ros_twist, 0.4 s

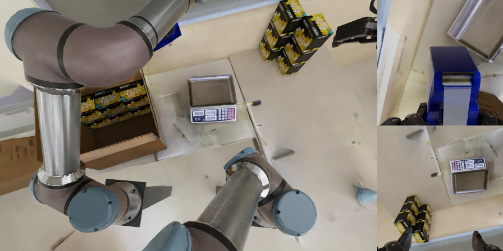R 369 -358 850, 49 -4 -87, 8 100 0, 88. L 739 143 506, -15 23 -96, -82 -57 0, 65. Camera 73 -7 1187, 30 3 -95, 1 -100 -3

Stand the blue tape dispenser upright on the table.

right_twist: {linear: {x: 0.000, y: 0.000, z: 0.000}, angular: {x: 0.00, y: 0.00, z: 0.00}}
right_gripper: {position: 0.088}
left_twist: {linear: {x: -0.001, y: 0.033, z: -0.296}, angular: {x: 0.01, y: 0.01, z: -0.23}}
left_gripper: {position: 0.025}
